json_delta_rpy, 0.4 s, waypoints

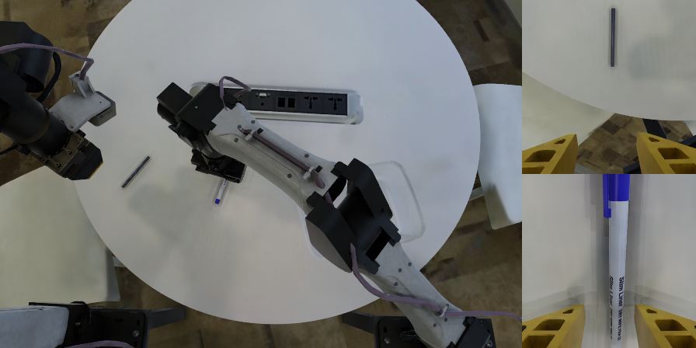R 309 81 18, -1 -1 -100, -28 -96 1, 32. L 276 301 168, 2 -1 -100, -55 -83 -1, 39. Camera 71 -8 725, 31 2 -95, 3 -100 -1

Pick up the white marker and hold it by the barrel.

{"right": {"position": {"x": -2.6, "y": -3.4, "z": -6.2}, "rotation": {"roll": -0.6, "pitch": 0.1, "yaw": -0.2}}, "left": {"position": {"x": 2.1, "y": 0.7, "z": 13.1}, "rotation": {"roll": -1.2, "pitch": -1.0, "yaw": 0.1}}}
